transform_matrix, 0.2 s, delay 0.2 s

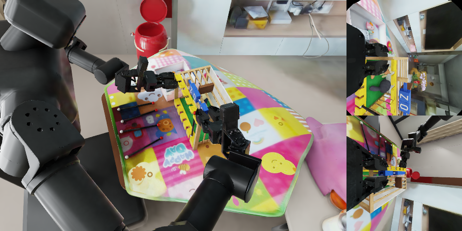R 460 -89 268, 4 93 -38, 100 -4 0, 18. L 445 163 190, 97 -4 -26, -4 -100 0, 12. Camera 189 -481 915, 19 53 -83, 94 -34 0
right matrix: 0.013 0.999 0.037 0.460 0.377 -0.039 0.925 -0.089 0.926 0.002 -0.378 0.268; gripper: 0.018
left matrix: 0.258 -0.037 0.965 0.445 -0.010 -0.999 -0.035 0.163 0.966 0.000 -0.259 0.190; gripper: 0.012

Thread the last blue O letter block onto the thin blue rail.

right matrix: 0.012 0.999 0.036 0.460 0.379 -0.038 0.925 -0.076 0.925 0.002 -0.379 0.265; gripper: 0.000
left matrix: 0.257 -0.036 0.966 0.445 -0.010 -0.999 -0.034 0.163 0.966 -0.001 -0.257 0.190; gripper: 0.000
